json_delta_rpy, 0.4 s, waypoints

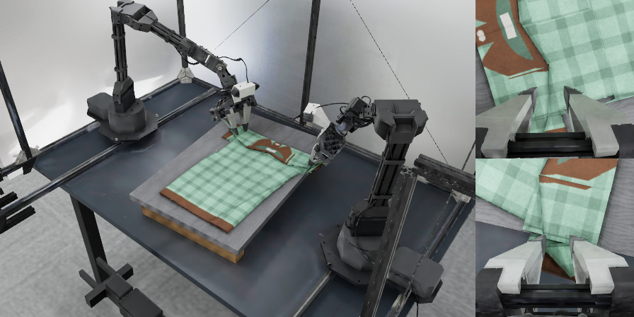R 165 -197 115, -16 46 -87, 94 33 0, 25. L 117 46 143, -11 -47 -88, -97 25 -1, 29. Camera -827 -729 989, 60 50 -62, 64 -77 0

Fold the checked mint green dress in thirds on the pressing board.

{"right": {"position": {"x": -22.4, "y": 30.6, "z": 28.7}, "rotation": {"roll": -0.5, "pitch": 0.4, "yaw": 0.6}, "grip": 0.42}, "left": {"position": {"x": 0.0, "y": 0.0, "z": -0.2}, "grip": 0.45}}
